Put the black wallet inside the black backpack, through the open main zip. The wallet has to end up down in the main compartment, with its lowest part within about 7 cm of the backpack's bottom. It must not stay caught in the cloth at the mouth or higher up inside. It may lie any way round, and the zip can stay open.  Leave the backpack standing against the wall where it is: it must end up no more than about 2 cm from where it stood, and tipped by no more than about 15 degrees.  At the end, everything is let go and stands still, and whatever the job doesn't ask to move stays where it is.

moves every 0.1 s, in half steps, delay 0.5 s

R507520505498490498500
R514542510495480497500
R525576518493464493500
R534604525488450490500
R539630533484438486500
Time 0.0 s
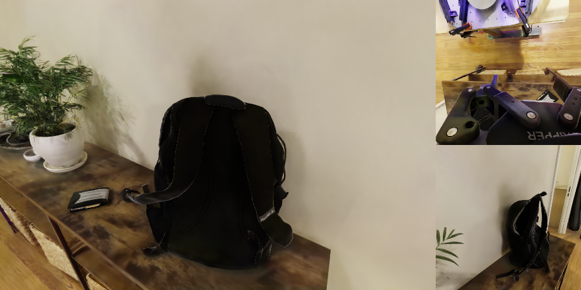C529 R391520314505597477418517554088e378428213

R542646538482430485500
R543654542482426485500
R543656546480424485500
R541654546480424485500
R542654550479424483500
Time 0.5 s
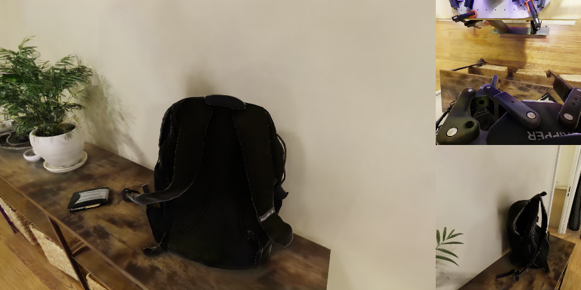C529 R395530316513596476411522539088e380427219

R538652553481426483500
R533654556481428483500
R525652561481432481500
R518652568483434478500
R512652577482436476500
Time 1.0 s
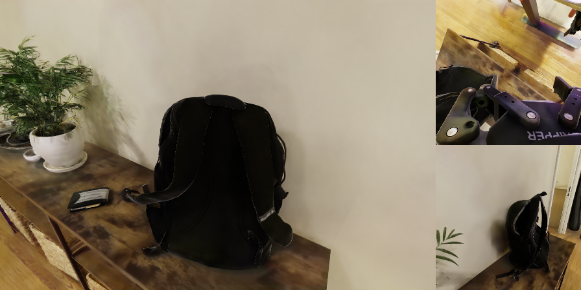C529 R404556323537590478407536493088e387426241

R508652580480436473500
R499646587479438467500
R492642592478438463500
R479632602476440461500
R468626608474442459500
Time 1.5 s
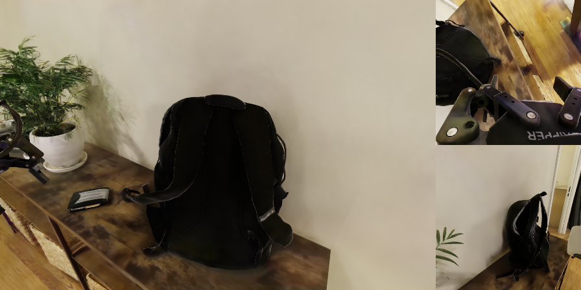C529 R411582330558581491428545447088e397434269

R453610616468442460500
R442598624464442459500
R427578634458444460500
R416564640456446460500
R413546634456452466500
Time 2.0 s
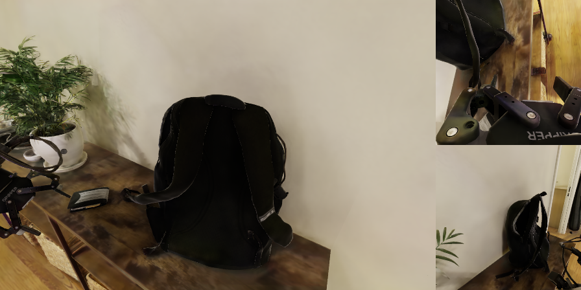C529 R410606342572569508465546418088e399455295

R414534626459458470500
R427524608464466475500
R439518594469474480500
R458512571476482485500
R472510553480488489500
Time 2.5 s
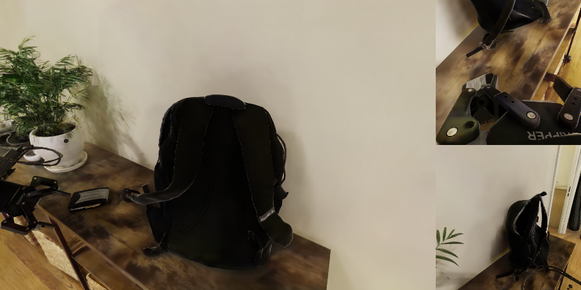C529 R397621362580556521507526404088e387478308

R485506533488494490500
R493504519493498493500
R498502512495502495500
R499500508497502494500
R501498508
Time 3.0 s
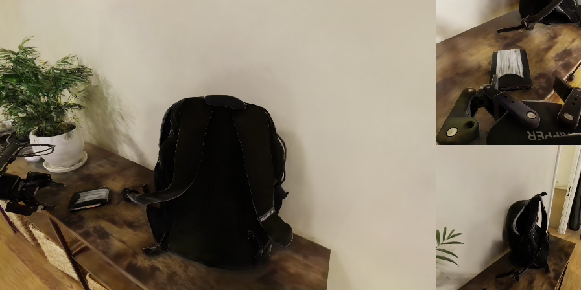C529 R383624378581552528530505405088e378491311

R501496506
R499498504
R499498504
hold
hold
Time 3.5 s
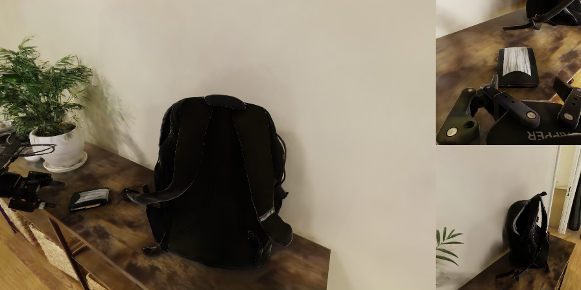C529 R382625381581551528532501405088e376494311

hold
hold
hold
hold
hold
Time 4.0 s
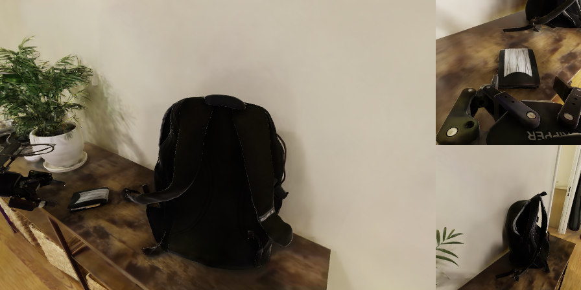C529 R381625381583550527531500405088e375495311

R507512507
R514524514
R519534519
R521542521
R517544520
R513544518501496504500
R509540519501494504500
R507534519501494504500
R505530518501494504500
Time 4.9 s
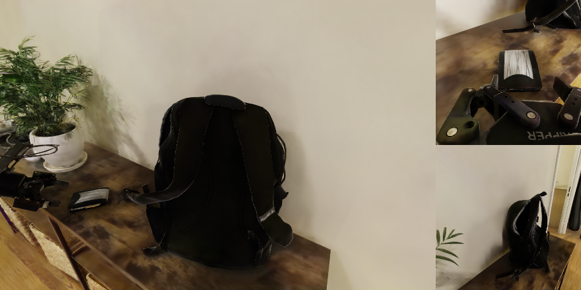C529 R384626382584548526530499405088e375497311

R507532517501494504500
R511536517501494504500
R513540516501494504500
R512540514501494504500
R512538510501496506500
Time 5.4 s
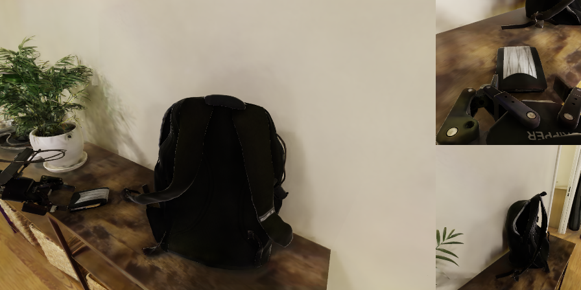C529 R387631383584548525529499404088e376502312

R507530509501496504500
R501520510501496504500
R498514510501496504500
R498512510501496504500
R499510508501496504500
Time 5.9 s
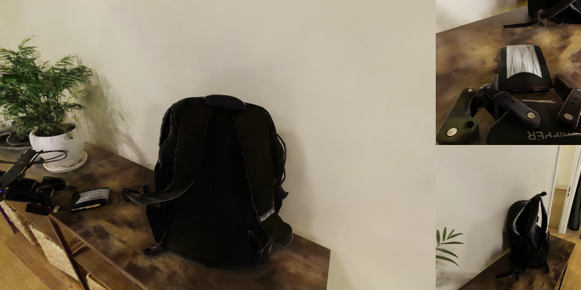C529 R388633385584548526530499405088e376504312

R501508506
R501506504
hold
hold
hold
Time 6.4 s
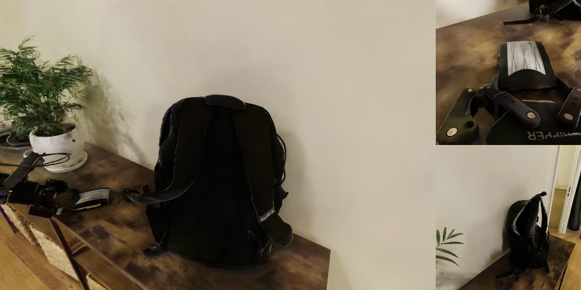C529 R388636385583549527531499405088e376506312

hold
hold
R498498498500500500472
R498498498500500500472
R500498498500500500475
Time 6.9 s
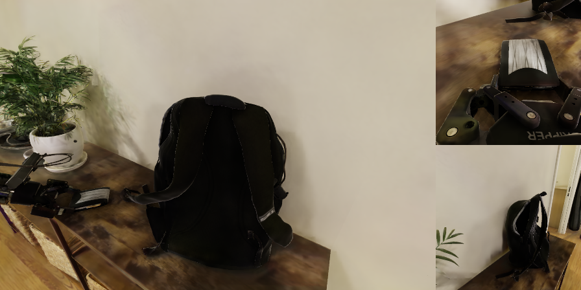C529 R389637386582550528532500405088e376506312

R500498498500500500476
R500498498500500500476
R500498498500500500476
hold
hold
hold
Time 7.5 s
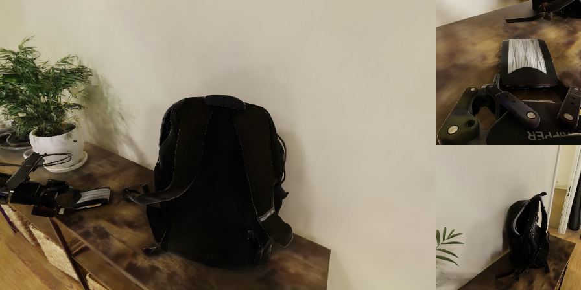C529 R388637386582550528532500405084e376505312

hold
R495482497
R489466496
R494442485509502503490
R504418473517504504490
R532400455536510509490
R555390437551514515490
R574384428558518522490
R585380422560518525490
R593374429559520530490
R594368437560522534490
R591362448556526536490
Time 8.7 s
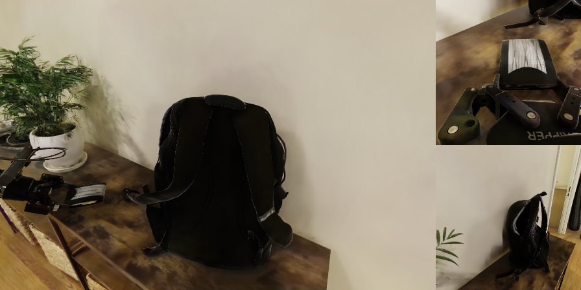C529 R387630384581550531529511405084e378497311

R591358458554528538490
R587354471552532539490
R586352479551536541490
R581352490546538540490
R580352496544542540490
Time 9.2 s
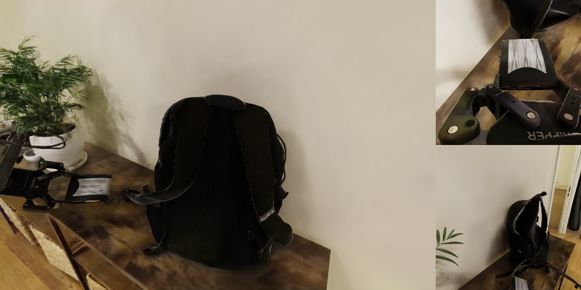C529 R399613376577550539512549414084e386474306

R577354501542544540490
R573356501540548540490
R568358506540550540490
R566360508540552538490
R565362515540554538490
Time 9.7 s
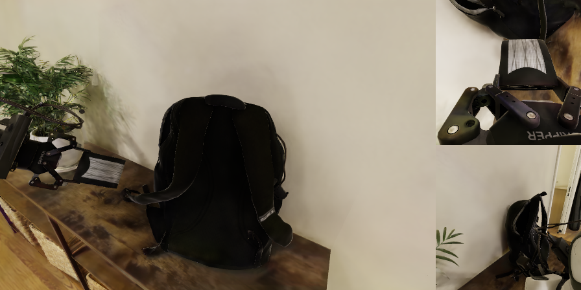C529 R414590376572556541481573434084e395452293

R564364521540554536490
R560374525537550533490
R555386528535546531490
R546406525530540526490
R540420522526536522490
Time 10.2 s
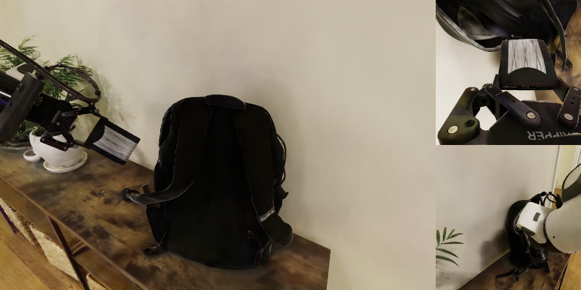C529 R427565380568564536447577464084e400439278

R531440518519528517490
R524454515514522514490
R515470508510516511490
R510482502507510507490
R508488499505508505490
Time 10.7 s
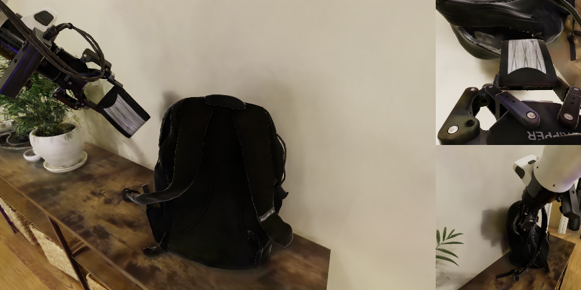C529 R437544385566569531429570497084e401433268

R506490499503506504490
R506490499503506504490
R506490499503506504490
R506490499
R502490500
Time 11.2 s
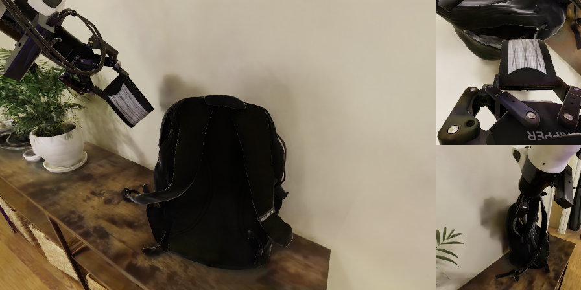C529 R440538388565571529425566508084e401433267

R500494500
R496498501
R496500501
hold
hold
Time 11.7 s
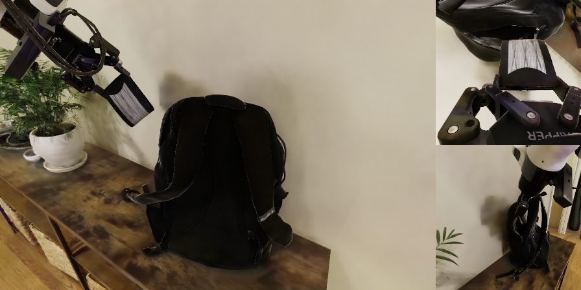C529 R441537388564571528424564511084e401432267

hold
hold
hold
R519520491500498500490
R536538484
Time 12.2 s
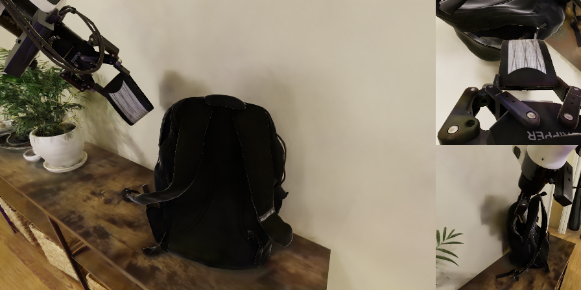C529 R440537388564571528424564511084e401432267

R551552488504494499490
R560562495508492499490
R560562509512490498490
R558558520514488498490
R549550527512490500490
R542542534512490500490
R539536533510492500490
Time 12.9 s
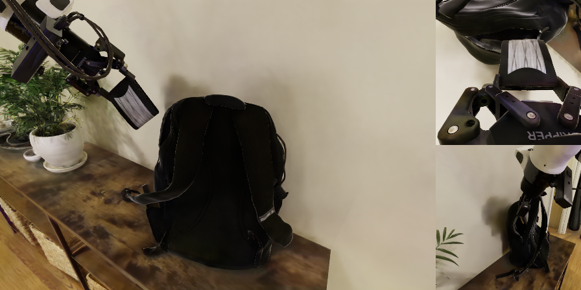C529 R445540386564571529424564511084e402433267

R537534531510494500490
R535536515508496501490
R533538503506496501490
R529540492
R526540484
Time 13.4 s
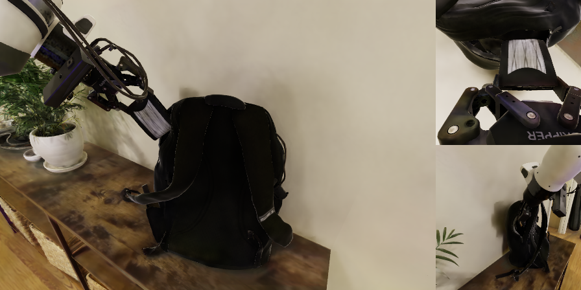C529 R455548388563568537424565510084e407435271

R530544481501502504490
R532546481497504505490
R539550488495506505490
R542552496493508505490
R547554503488510504490
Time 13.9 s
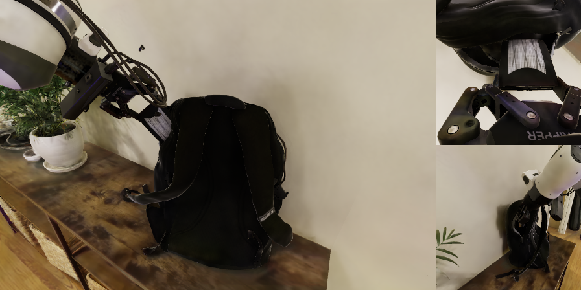C529 R461553388563566540425565510084e410438274

R552554510486510504490
R555552514484512502490
R559552513482512503490
R557550514482512503490
R552548510484512502490
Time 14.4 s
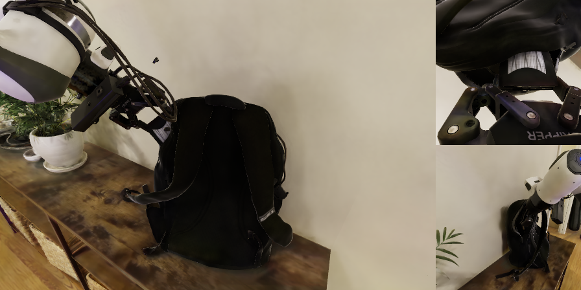C529 R467559384564568536424565511084e412440276

R541542506488510500490
R537540503490508500490
R534538499490506500490
R532534499490506501490
R526530498492506501490
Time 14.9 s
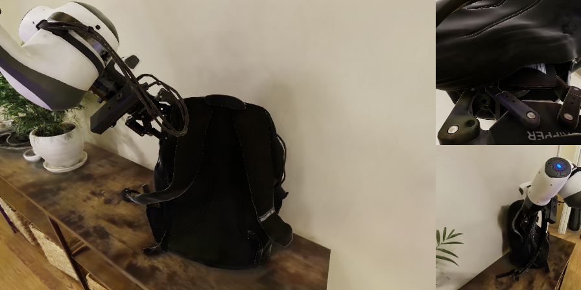C529 R475566385564573525424564511084e416445282

R524528498492504501490
R522528499494504499490
R522528499494504499490
R524528498494504501490
R522526499494504501490
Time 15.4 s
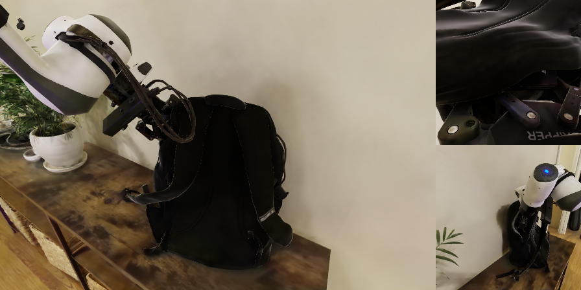C529 R480570386565574519424564511084e419449285

R518522499
R514518500
R508514501
R508512501
R506512501
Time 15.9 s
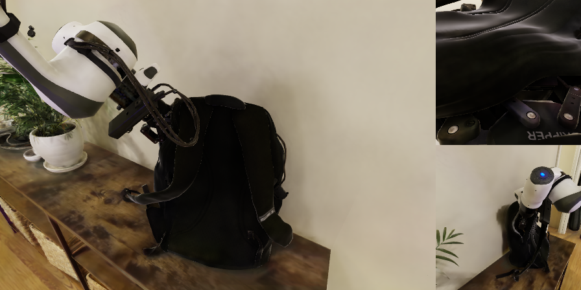C529 R483572386565574517424564511084e420451287

R504510501
R502506502
hold
hold
R498496500
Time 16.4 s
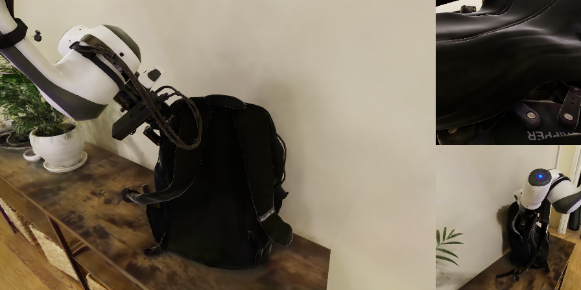C529 R484574385565574515424564511084e421452288

R498496500
hold
hold
hold
hold
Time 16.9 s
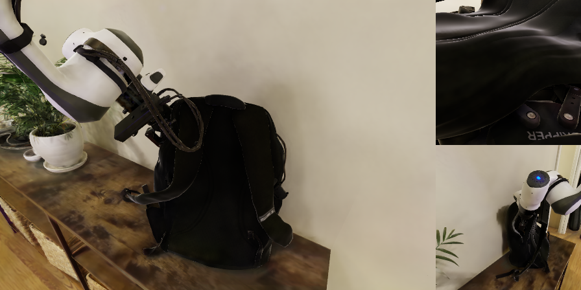C529 R485575386565575515424564511084e422454288

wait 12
R497500496
R497500496500500500514
R497500496500500500505
R497500496500500500505
R497500496
R497502496
R497504496
R500504498
hold
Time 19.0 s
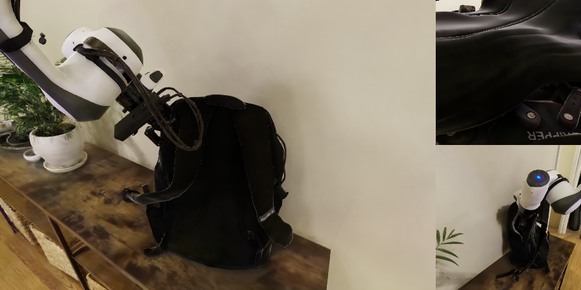C529 R485575386565575515424564511089e422453288

hold
hold
R482484501
R464468499504498499500
R443450498
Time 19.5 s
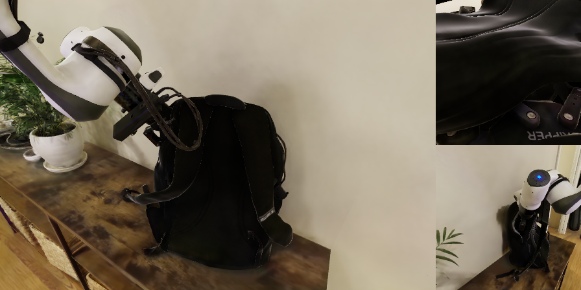C529 R484575385565575515424564510088e421453288

R430436494502502500500
R422424491496506501500
R416418490492508501500
R415414497484512502500
R418412504480516503500
R421408516472520504500
R426406531468524505500
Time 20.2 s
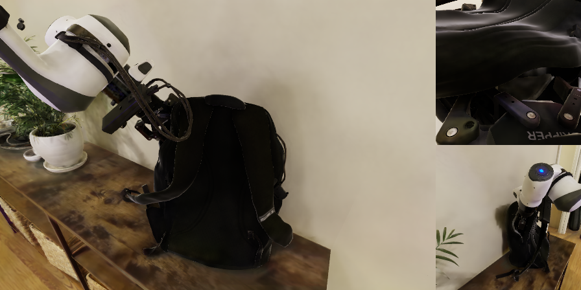C529 R478569386565574516424564510088e418449285

R450436534477516506500
R475470534487510506500
R500504528493504505500
R513520520497502505500
R513522520
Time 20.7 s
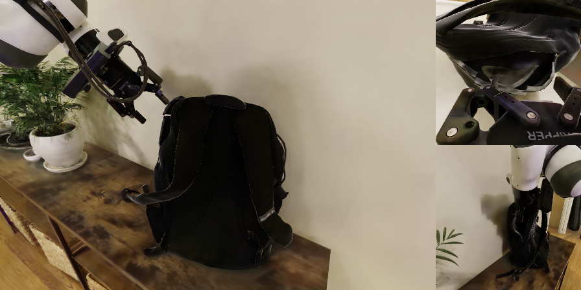C529 R462552385566576500425565512088e410443281

R511516519
R509510519
R504504516
R500500510
R496498503
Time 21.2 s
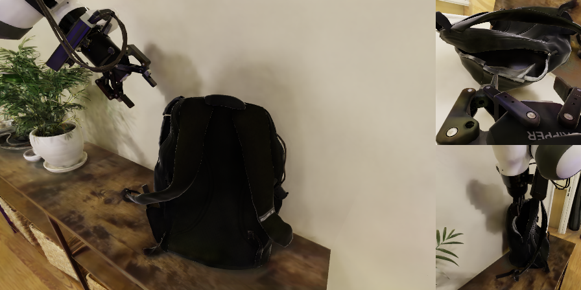C529 R456544387565576491425565511088e407444284

R496496499
R497496494
R499498494
R499498494
R501498496
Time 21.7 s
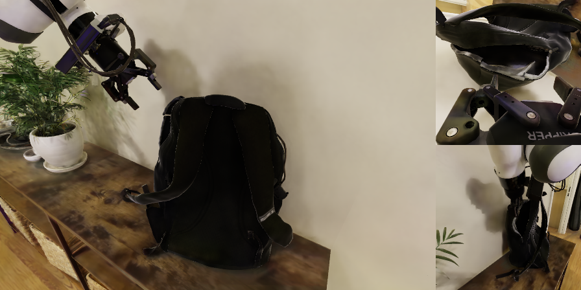C529 R458546389563577491424564511088e409446286

R501498496
R499498496
R499498496
R499498496
R499498496
R499498496
R499498496
R499498496
R499498496
R499498496
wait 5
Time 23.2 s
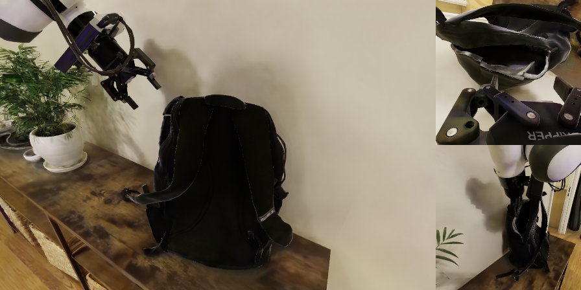C529 R457546389563577491424564511088e409446286

hold
hold
hold
hold
hold
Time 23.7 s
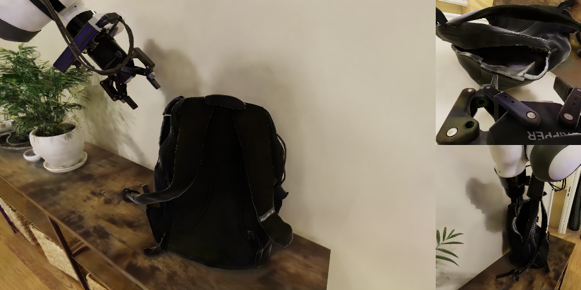C529 R457546389563577491424564511088e409446285

hold
hold
hold
hold
hold
